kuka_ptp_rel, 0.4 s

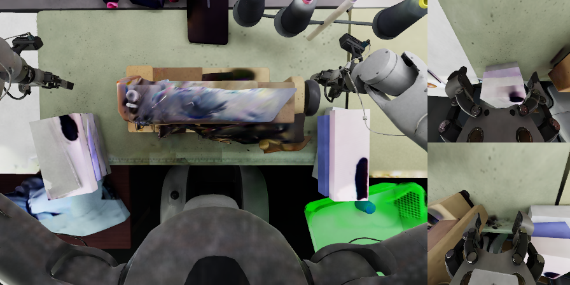R joints -157 29 139 -89 45 32 45, 426 -336 128, 8 21 -97, -36 -91 -23, 72. L joints 157 50 -102 -53 -53 -17 -58, 421 519 131, -14 0 -99, 1 -100 0, 117. Camera 298 -2 938, -7 1 -100, -1 -100 -1

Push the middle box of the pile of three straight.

R: PTP_REL {A1 -2.13, A2 -4.92, A3 3.60, A4 -7.99, A5 18.00, A6 8.77, A7 -18.16}
R: GRIP(67.4)
L: GRIP(118.5)
